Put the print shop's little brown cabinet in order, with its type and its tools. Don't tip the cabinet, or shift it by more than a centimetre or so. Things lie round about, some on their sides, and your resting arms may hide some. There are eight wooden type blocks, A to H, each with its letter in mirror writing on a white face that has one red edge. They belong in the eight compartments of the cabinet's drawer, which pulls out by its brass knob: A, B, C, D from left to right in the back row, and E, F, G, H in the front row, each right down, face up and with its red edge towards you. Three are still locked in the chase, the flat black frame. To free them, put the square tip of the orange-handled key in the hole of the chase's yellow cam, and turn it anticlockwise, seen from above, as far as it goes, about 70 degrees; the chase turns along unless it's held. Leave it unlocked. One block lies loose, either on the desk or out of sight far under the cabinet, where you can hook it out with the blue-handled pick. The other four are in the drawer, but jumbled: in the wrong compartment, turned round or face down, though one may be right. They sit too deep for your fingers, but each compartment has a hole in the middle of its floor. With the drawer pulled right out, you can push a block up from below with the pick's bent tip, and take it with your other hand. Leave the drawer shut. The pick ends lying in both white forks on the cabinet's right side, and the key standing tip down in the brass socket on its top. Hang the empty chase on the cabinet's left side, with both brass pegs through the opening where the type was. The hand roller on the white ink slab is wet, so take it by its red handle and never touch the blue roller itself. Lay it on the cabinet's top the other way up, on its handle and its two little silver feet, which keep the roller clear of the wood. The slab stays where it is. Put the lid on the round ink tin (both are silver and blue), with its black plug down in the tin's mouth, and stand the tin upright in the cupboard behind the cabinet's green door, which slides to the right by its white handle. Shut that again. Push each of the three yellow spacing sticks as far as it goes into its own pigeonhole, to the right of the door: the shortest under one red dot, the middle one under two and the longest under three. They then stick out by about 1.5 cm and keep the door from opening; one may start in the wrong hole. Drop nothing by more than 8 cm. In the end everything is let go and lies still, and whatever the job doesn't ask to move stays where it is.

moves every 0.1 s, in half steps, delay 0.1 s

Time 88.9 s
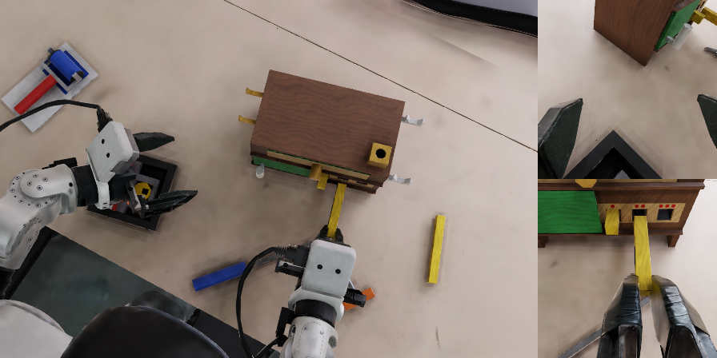C579 R522695271522549584597499475011e538676196 L474695292587539530542474413082e415673237

hold
R502500504497500499491
R502500508496500500491
R503500510
R504502507
R505500504
R503498505
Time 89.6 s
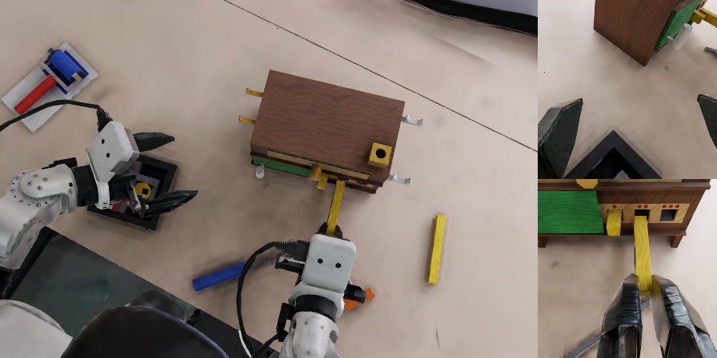C579 R522695272521551583597499476011e538676197 L474695292587539530542474413082e415673237

R503498505
R503500505
R505500504
R505498504
R503498505
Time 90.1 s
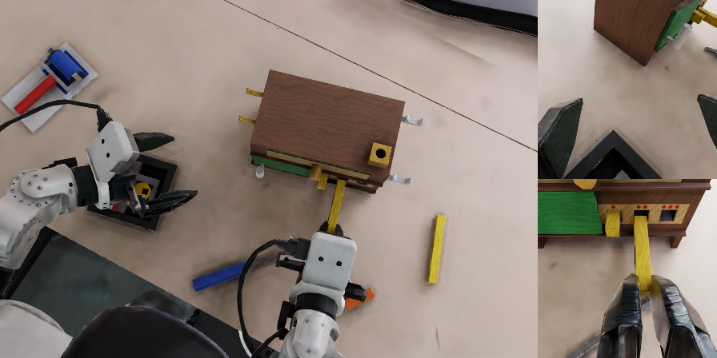C579 R523695273521551583597499476011e538676198 L474695292587539530542474413082e415673237

R503498505
R503500505
R502500504
R502500504
hold
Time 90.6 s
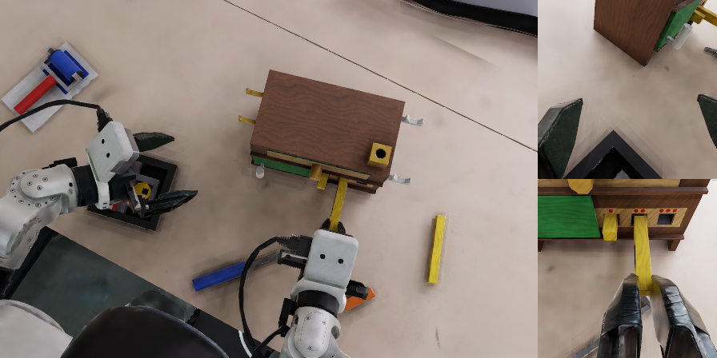C579 R523695274522551583597499475011e538676198 L474695292587539530542474413082e415673237

R500500504
R500500500
hold
R499500498
R498498496
R499498494
R497498495
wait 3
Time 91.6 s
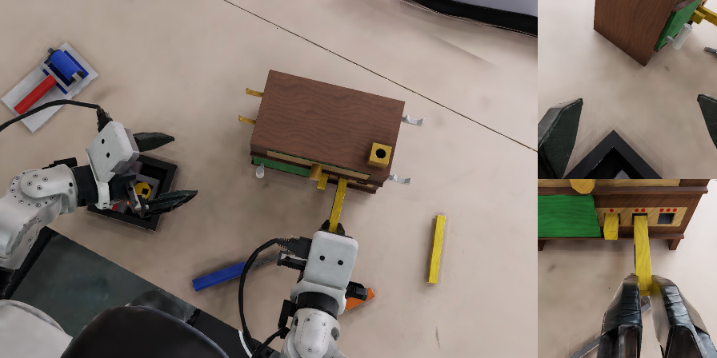C579 R523695273522551583597499475011e538676198 L474695292587539530542474413082e415673237

R499500494
R499500489
R498500488
R497496490504500500491
R499496494
R501496497
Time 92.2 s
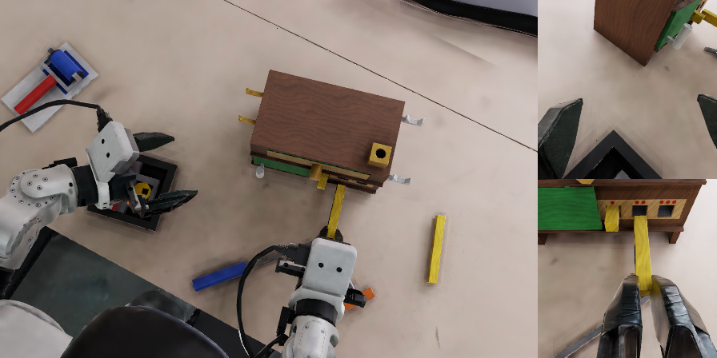C579 R522695271521551583597500475011e538676196 L474695292587539530542474413082e415673237

hold
hold
hold
hold
R501500506
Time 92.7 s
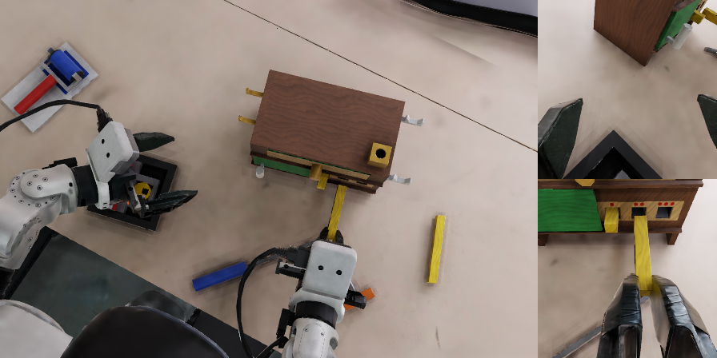C579 R523695271522550584597499475011e538675195 L474695292587539530542474413082e415673237

R501500511
R501500511
R499502507
R501502506
R501502506
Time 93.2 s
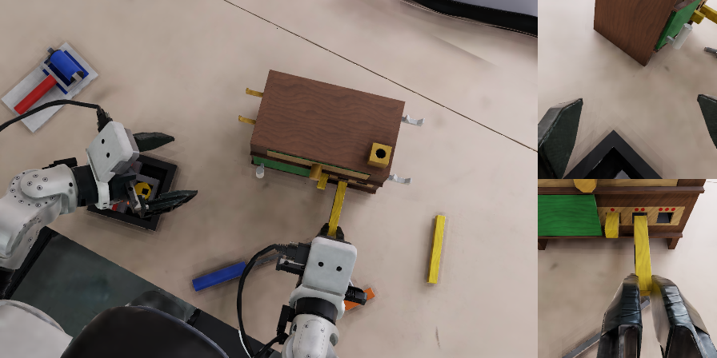C579 R523694272522549584597499475011e538676196 L474695292587539530542474413082e415673237

R501502506
R501502506
R500500504
R500500504
R500500504
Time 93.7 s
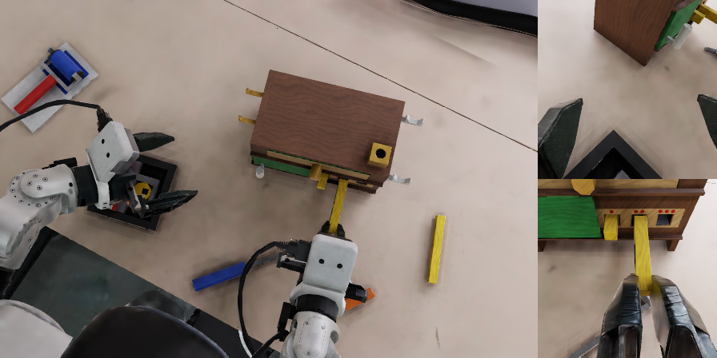C579 R523694273522549584597499475011e538676197 L474695292587539530542474413082e415673237

R501500506
R502502504
hold
R500500504
R500500504
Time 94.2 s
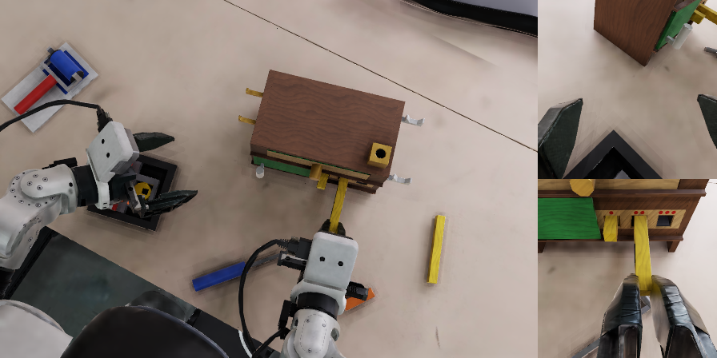C579 R523695273522550584597499475011e538676198 L474695292587539530542474413082e415673237

R500500504
hold
R502498504e508494507
R502498504e508494507
hold
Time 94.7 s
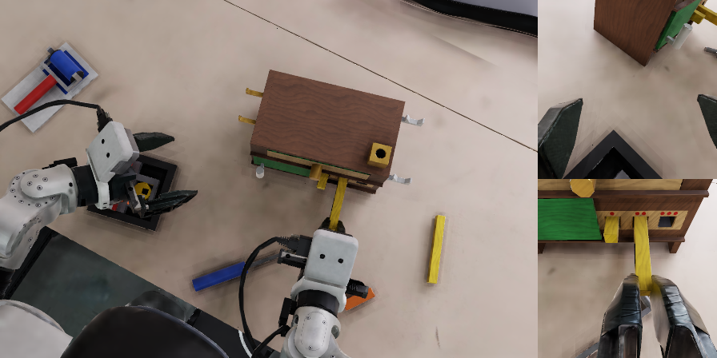C579 R523695274522550584597499476011e538676198 L474695292587539530542474413082e415673237

R500498504
R501498506
R501498511
R503498514
R506498515
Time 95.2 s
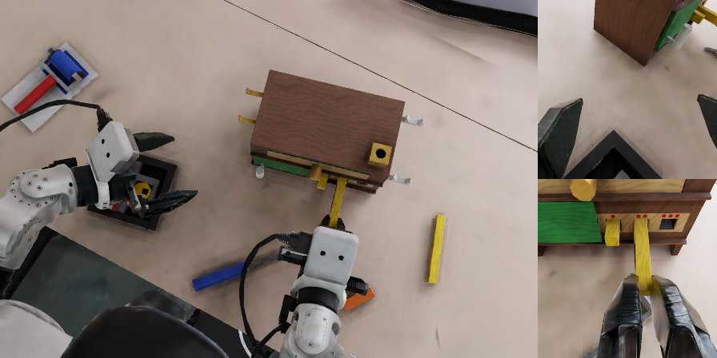C579 R523695275522550584597499475011e539675200 L474695292587539530542474413082e415673237

R506498515
R505498518
R504498516
R504498516
R507498517
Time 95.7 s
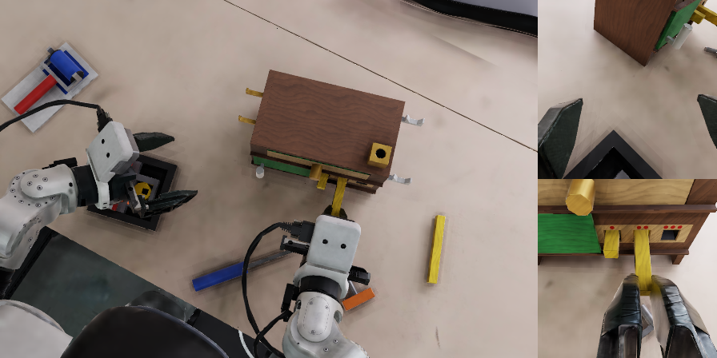C579 R524695278522550584597499475011e539676202 L474695292587539530542474413082e415673237

R506498515
R506498515
R505498518
R504498516
R506498515
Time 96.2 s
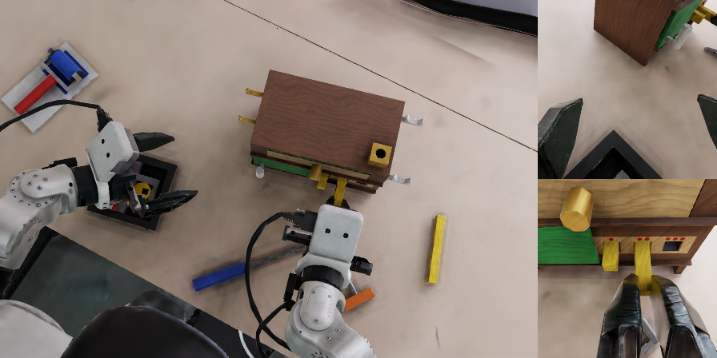C579 R525695281522550584597499475011e539676205 L474695292587539530542474413082e415673237

R505496518
R504496516
R507498517
R505496518
R504496516
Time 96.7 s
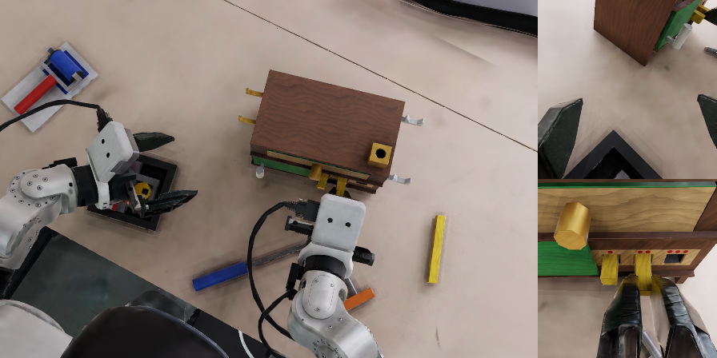C579 R525695284522550584597499475011e539676207 L474695292587539530542474413082e415673237

R505496513
R504496511
R504496511
R503496510
R502496508
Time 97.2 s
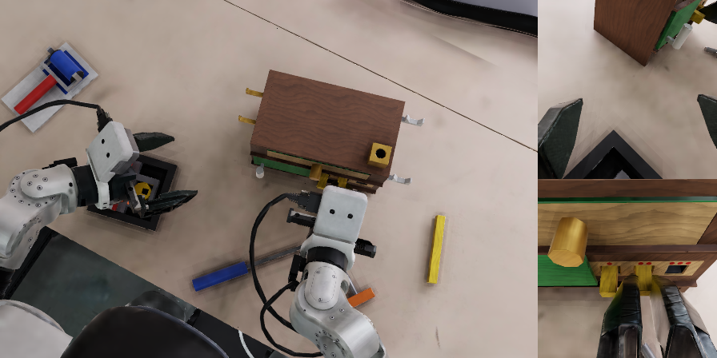C579 R526695286522550584597499475011e539675209 L474695292587539530542474413082e415673237

R503496505
R502496504
R502496504
R502496504
R502498504
R500500500
